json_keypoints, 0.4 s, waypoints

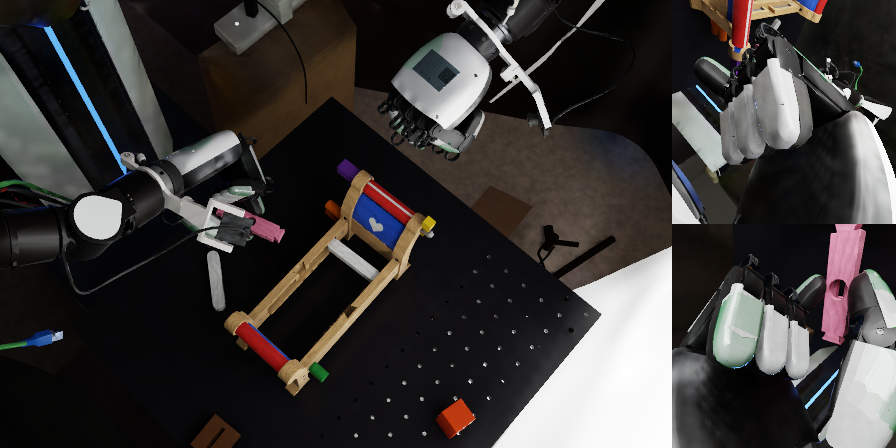R 305 3 66, 23 8 -97, 31 -95 0, 18, tips 38 94 69, 39 50 73, 24 75 5, 40 72 -8, 55 70 -19. L 424 216 164, -21 4 -98, -16 -99 0, 25, tips 17 -98 81, 18 -46 82, 14 -73 18, 31 -73 7, 48 -74 -3. Camera 647 -201 913, -28 30 -91, 73 68 0
{"right": {"points": [277.2, -6.4, 182.3, 299.1, 20.9, 65.9, 311.0, -15.6, 65.9], "thumb": [38.3, 93.6, 69.0], "index": [39.4, 49.6, 73.3], "middle": [23.7, 74.7, 4.9], "ring": [40.0, 72.2, -7.7], "little": [55.2, 70.5, -19.5]}, "left": {"points": [449.2, 211.0, 281.3, 420.7, 193.1, 163.9, 428.0, 238.0, 164.1], "thumb": [17.5, -98.4, 81.0], "index": [17.7, -46.3, 81.8], "middle": [14.2, -73.1, 17.6], "ring": [30.9, -73.5, 7.4], "little": [47.7, -73.6, -3.0]}}

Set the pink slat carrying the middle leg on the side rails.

{"right": {"points": [284.9, -10.4, 235.3, 315.9, 7.9, 120.4, 321.5, -11.2, 120.6], "thumb": [38.3, 94.0, 69.1], "index": [39.4, 49.5, 73.3], "middle": [23.3, 74.6, 4.4], "little": [55.1, 70.5, -19.5]}, "left": {"points": [449.1, 210.7, 281.1, 420.1, 190.5, 163.6, 428.3, 240.4, 163.9], "thumb": [17.5, -97.8, 80.9], "index": [17.7, -47.0, 81.6], "middle": [14.2, -73.1, 17.7], "ring": [30.8, -73.5, 7.4]}}
